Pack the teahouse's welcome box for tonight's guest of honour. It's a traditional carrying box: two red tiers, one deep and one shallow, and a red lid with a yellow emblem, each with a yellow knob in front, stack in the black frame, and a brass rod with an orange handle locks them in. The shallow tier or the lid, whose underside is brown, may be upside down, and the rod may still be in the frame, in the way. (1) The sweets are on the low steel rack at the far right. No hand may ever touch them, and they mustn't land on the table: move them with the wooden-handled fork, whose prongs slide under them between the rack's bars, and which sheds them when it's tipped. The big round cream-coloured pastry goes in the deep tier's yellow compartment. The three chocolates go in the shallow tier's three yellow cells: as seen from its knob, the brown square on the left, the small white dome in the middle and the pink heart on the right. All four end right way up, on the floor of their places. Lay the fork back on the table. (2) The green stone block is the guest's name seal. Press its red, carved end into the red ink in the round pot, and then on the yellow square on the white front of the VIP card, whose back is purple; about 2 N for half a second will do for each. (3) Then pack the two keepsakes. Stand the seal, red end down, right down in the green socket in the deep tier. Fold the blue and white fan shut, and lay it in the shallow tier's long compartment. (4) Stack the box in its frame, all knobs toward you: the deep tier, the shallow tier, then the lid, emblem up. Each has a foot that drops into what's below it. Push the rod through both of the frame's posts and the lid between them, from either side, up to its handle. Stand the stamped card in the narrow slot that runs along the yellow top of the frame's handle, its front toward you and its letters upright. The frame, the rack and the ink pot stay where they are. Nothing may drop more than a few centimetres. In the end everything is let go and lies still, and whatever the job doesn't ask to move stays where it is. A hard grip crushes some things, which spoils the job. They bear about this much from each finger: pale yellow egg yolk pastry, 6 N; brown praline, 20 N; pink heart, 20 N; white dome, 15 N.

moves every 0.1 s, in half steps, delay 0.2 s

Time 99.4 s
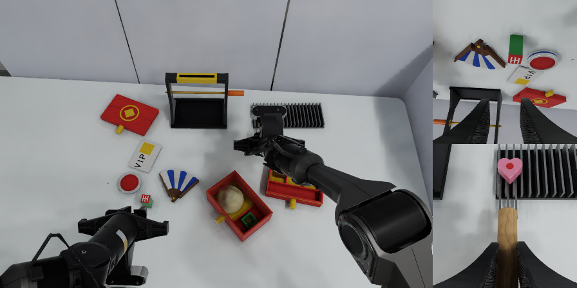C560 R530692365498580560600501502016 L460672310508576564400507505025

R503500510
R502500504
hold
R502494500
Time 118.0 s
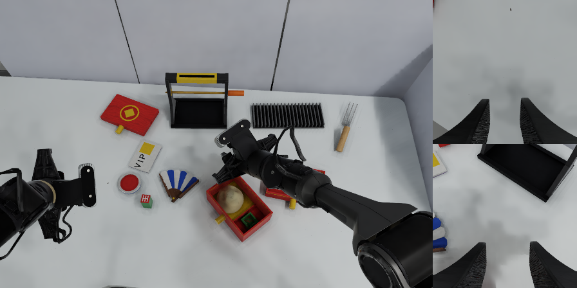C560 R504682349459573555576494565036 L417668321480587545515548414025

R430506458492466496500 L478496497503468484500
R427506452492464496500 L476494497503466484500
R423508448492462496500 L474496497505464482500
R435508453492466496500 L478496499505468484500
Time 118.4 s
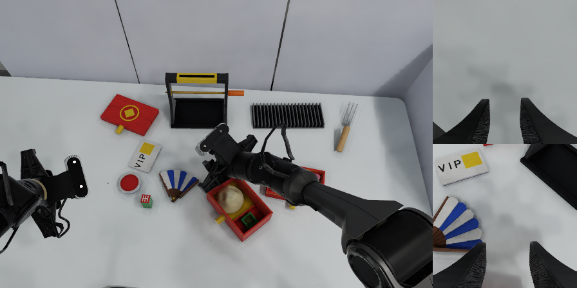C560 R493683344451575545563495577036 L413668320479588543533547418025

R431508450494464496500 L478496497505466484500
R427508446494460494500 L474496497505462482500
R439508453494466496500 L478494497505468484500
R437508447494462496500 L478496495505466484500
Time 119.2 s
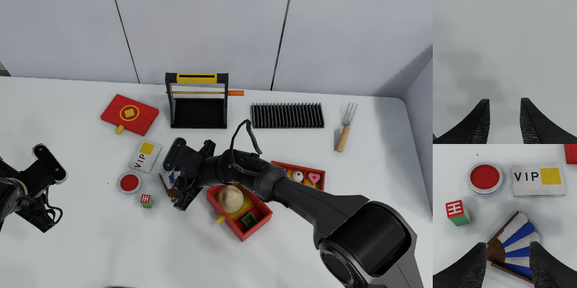C560 R473684332441578523532497595036 L405668318479590538566542437025

R437518451494456496500 L470496492507454480500
R441520453494460496500 L470496492507452480500
R456518462496468498500 L470496492509452479500
R468514472496476498500 L470496492509452479500
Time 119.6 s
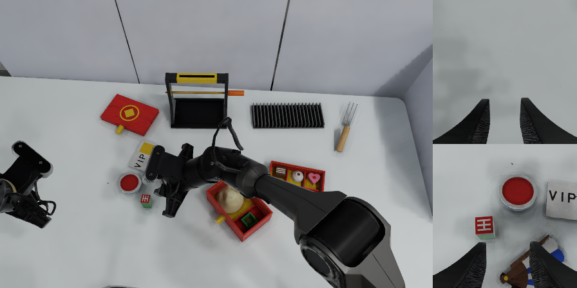C560 R464686328439579511515498599036 L401668317479591536580537453025

R481508477496484498500 L472496491509452479500
R489502481496490500500 L471496489509452478500
R493502480496492500500 L471496489509452478500
R495502480498492500500 L471496489511452479500
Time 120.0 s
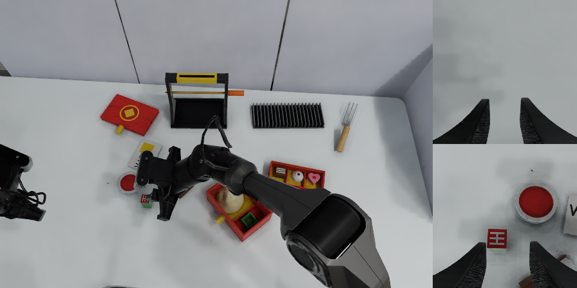C560 R461688327439579507508498600036 L395668315480592533594528480025

R495502480496494500500 L473496489511452479500
R495502480496494500500 L473498487511452479500
R495502482496496500500 L475500487509452479500
R495500486 L475500485509452479500
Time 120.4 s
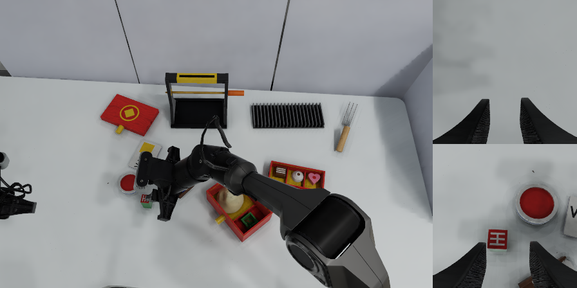C560 R461688326439579505506498600036 L390668312481593532598518506025

R498502492 L483500489507466486500
L487502491505470488500
L487504489505472488500
L487504487505470488500
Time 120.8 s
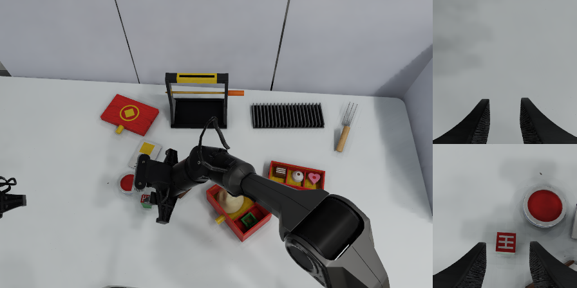C560 R460688325439579504505499600036 L387668311482593532596511525025

L489506487503470486500
L489508487503470486500
L491508488503476490500
L495508490502482492500
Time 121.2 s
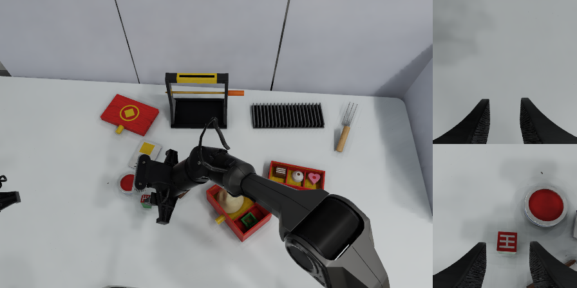C560 R460688325439579504505499600036 L385669309482593531593505537025

L496508492502484492500
L498506494502488494500
L500506496502492496500
L502506496500494496500
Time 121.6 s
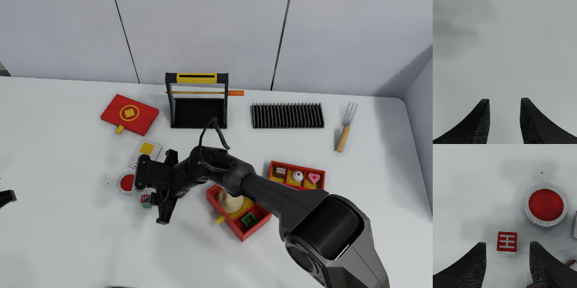C560 R460688325439579504505499600036 L384669308483594531590502544025

L500504498
hold
hold
hold
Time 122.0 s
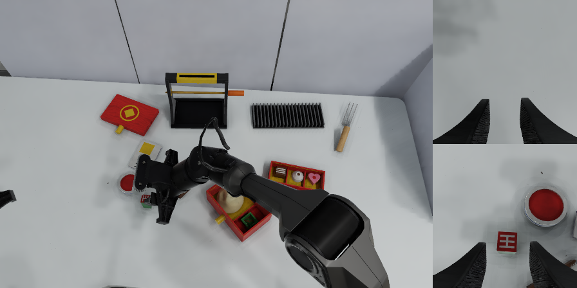C560 R460688325439579504505499600036 L384670308483594530589501545025

hold
hold
R494514500498502500500 L523498515497498490500
R488528501498506500500 L544492532497494480500
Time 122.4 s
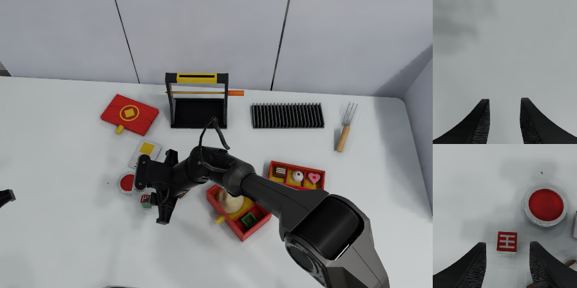C560 R460688325439579504505499600036 L384670308483594530588500547025

R482536503498508500500 L561482547497492472505
R478538505500508500500 L569478552498490468505
R482528507502506502500 L556482543499490474500
R484518509502506502500 L558482543497490472500
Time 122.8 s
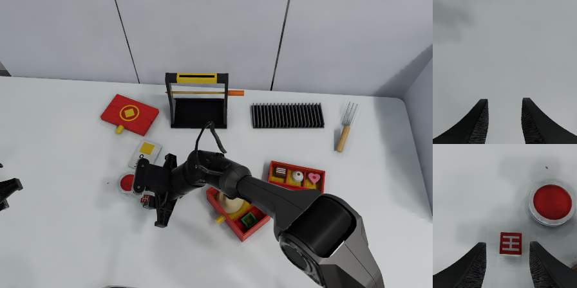C560 R459694324440580503507501600036 L392668313495596528585490551029

R485510511502506502500 L565480547496490470500
R486510509 L562478545496492470500
R486504509 L567478547496490470506
R489500511 L571478548496490468506
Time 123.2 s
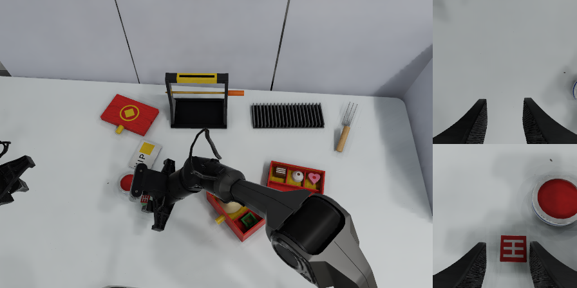C560 R457698324440580504508501600036 L401665320509596526579477557029

R491496511 L564478545496490470500
R491496511 L567478547498490470500
R493494510 L569476550498490468500
R493494510 L565478547498492470500
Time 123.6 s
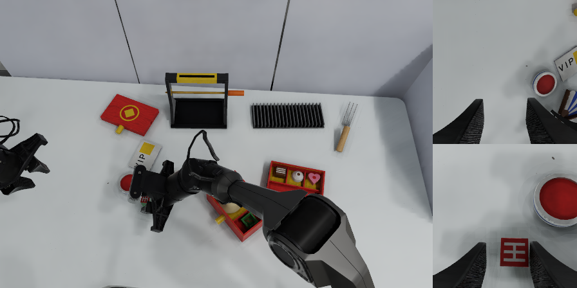C560 R457699324440580504508501600036 L411663328523594525570466563035

R493492510 L567476547496492470505
R493492510 L573474548496492468505
R494494508 L566476545496492470500
R496496504502502502464 L568474544496490468500
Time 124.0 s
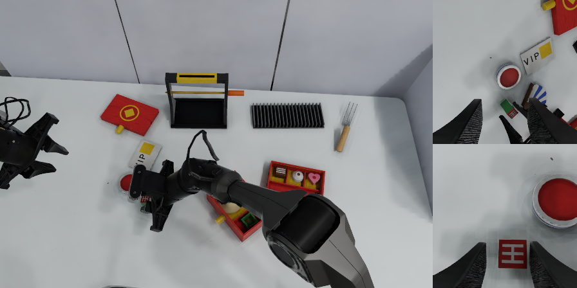C560 R456699325440580505509501600036 L421660336537589526558456568039

R498498500500500502464 L571474546496490468500
R500500500500500500480 L566474545498492470500
R500502498500500500482 L569474546498492470500
R502502500500498500482 L571472548498492468500
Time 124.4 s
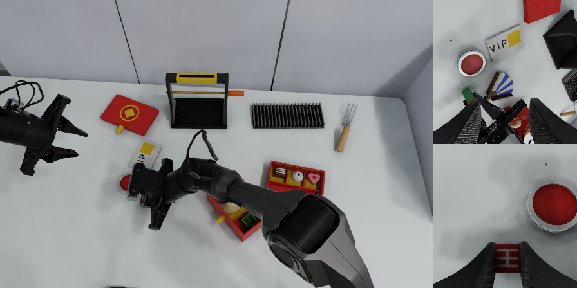C560 R456698325439579506510501599019 L431657344550582527545449573040

R502502500502498500482 L566474545498492470500
R502490500 L569472546498490468500
R504478502500502500490 L571470550498490468500
R504474502 L565472547498490470500
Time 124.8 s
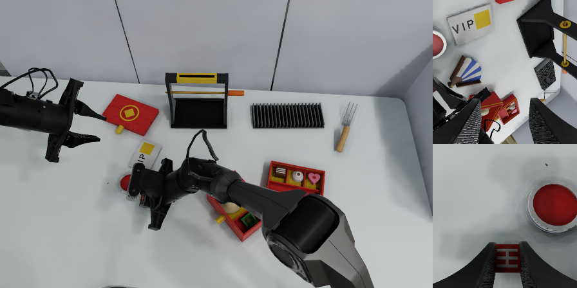C560 R456698325439579506510500600019 L443653352563572528529444578040

R506464506496504500490 L565470551500490470500
R506458508492506502490 L569470552500488468500
R507460510490506503490 L561472549501490472500
R511460515482510505490 L558472545501490474500
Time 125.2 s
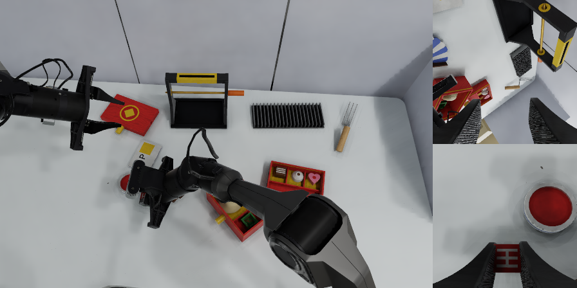C560 R456695325439579506512502599019 L452650359572562531515442580040

R515458523476516507490 L558470545501490474500
R519460527468522510490 L550474539503492478500
R520462529465526512490 L540478530503494482500
R518464529461528512490 L523484519503496490500
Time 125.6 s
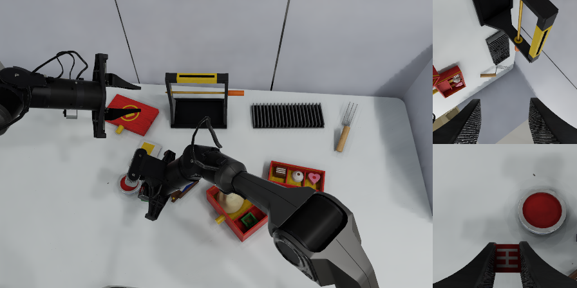C560 R457689329436577502521516596020 L461647366579551535501443582040

R516468529459528512490 L515488509
R515472527457528512490 L508488506
R517474525457528512490 L508490504
R517474527457528512490 L508490504
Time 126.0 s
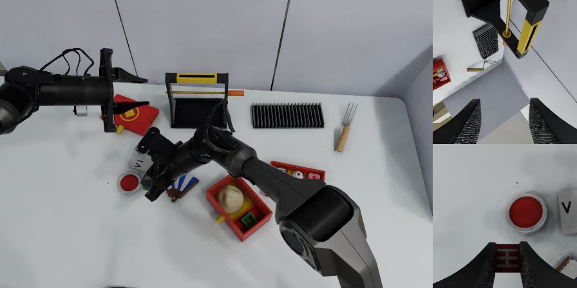C560 R459685334432573497533534588020 L463647368580548536497443582040

R515472527457528512490 L508490504
R515470527457528512490 L506492502
R517470527457528512490 L502496502
R517470527457526512490
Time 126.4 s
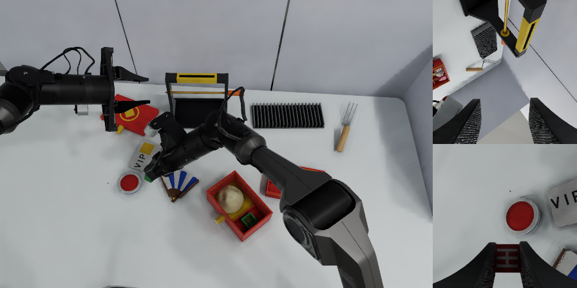C560 R461680339426567493545558568020 L464646368580548537497442581040

R517468527459526514490
R517468527459526514490
R515468527459528514490
R515468527457528512490
